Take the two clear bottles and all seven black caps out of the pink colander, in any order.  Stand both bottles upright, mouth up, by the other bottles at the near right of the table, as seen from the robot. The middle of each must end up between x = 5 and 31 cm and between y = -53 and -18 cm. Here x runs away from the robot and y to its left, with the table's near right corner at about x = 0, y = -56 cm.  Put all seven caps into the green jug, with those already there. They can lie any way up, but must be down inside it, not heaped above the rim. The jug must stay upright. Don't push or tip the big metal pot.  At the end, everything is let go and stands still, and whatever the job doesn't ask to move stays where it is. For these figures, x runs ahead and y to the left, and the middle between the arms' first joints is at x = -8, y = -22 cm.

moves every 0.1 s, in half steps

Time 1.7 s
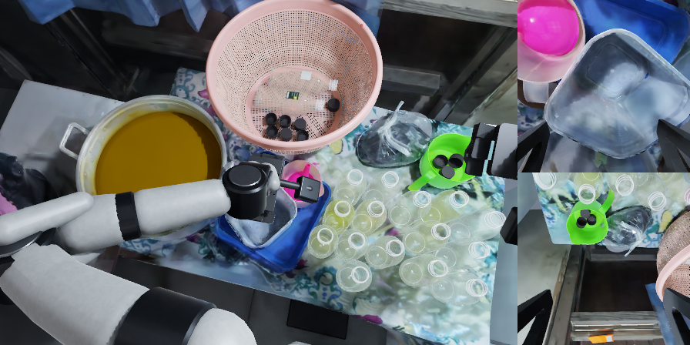C571 R574635298506595530403499523089e620598214 L484690300499600497480497402089e420601261

L500488500500500500481
L500476498500500500481
L500444500500500500491
L502418500
L503390516504500499500e505420468
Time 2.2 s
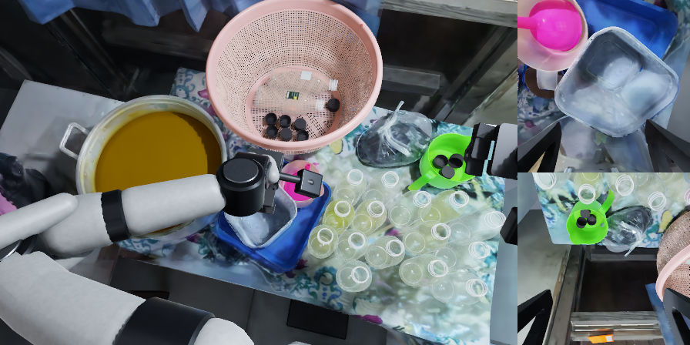C571 R574635298506595530403499523089e620598214 L484678300499600497480497402069e420595259

L504376528506500499500e511416463
L513386573515502495500
L522410604523502491500
L529458615520500490500
L540484618520504488500
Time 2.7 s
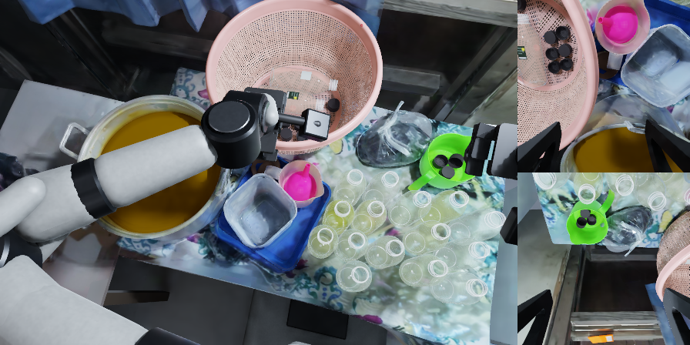C571 R574635298506595530403499523089e620598214 L489655323505599513481514403069e423587259

L541508626522504487500e531534559
L539520627522504487500e533542560
L540542618520504490500
L538564612518504490500
L533600587510504492500
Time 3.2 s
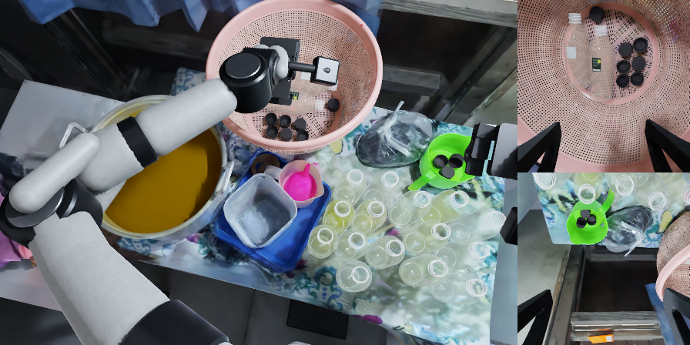C571 R574635298506595530403499523089e620598214 L497663354515594532481534408069e431599274

L527618570507502494500
L521622542
L518616527502502498500
L514600517
L509588512
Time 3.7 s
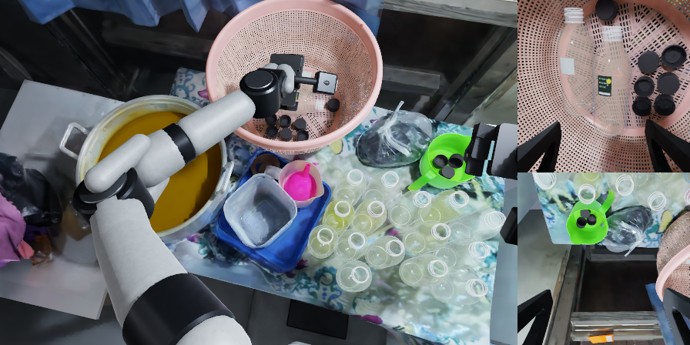C571 R574635298506595530403499523089e620598214 L499690365516592535482538409069e439616281

L508568509
L508554509
L506536507
L505524503
L504512501
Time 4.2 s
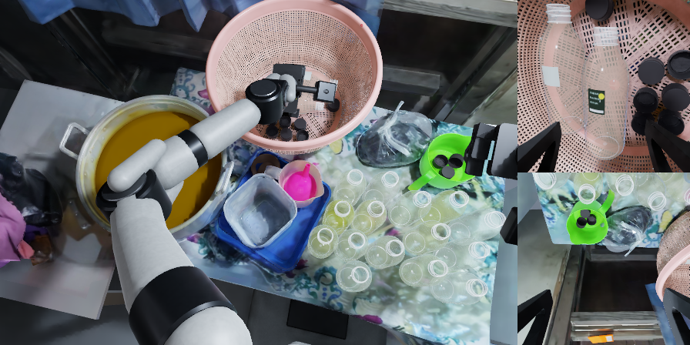C571 R574635298506595530403499523089e620598214 L500700366517592534482537409069e443623282

L502506502
hold
hold
hold
hold
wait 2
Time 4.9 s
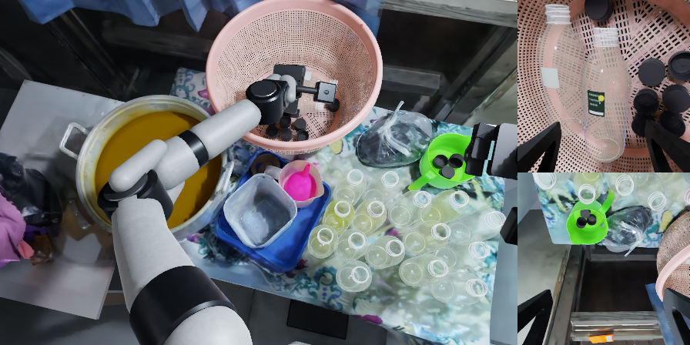C571 R574635298506595530403499523089e620598214 L500701366517592535481537409069e444624283

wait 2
L501508504500500502500
L504518507501498506500
L509542512503496512500
L514558517501496516500
L515568513498498511500
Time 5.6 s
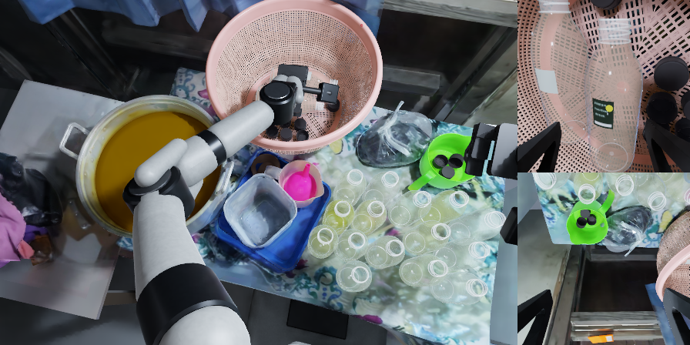C571 R574635298506595530403499523089e620598214 L501709371508592537480538410069e451628285

L515564511
L509550512
L509538512
L509524506
L509516502
